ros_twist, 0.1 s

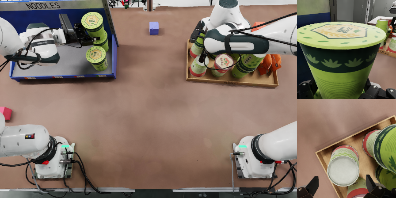R 483 -282 160, -1 0 -100, 87 -49 -1, 90. L 601 305 215, 42 -85 -33, -90 -45 1, 79. Camera -91 13 1034, 35 1 -94, 0 -100 -1

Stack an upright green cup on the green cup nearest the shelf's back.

right_twist: {linear: {x: 0.000, y: 0.000, z: 0.000}, angular: {x: 0.00, y: 0.00, z: 0.00}}
right_gripper: {position: 0.090}
left_twist: {linear: {x: 0.002, y: 0.000, z: 0.005}, angular: {x: 0.00, y: 0.00, z: 0.00}}
left_gripper: {position: 0.039}
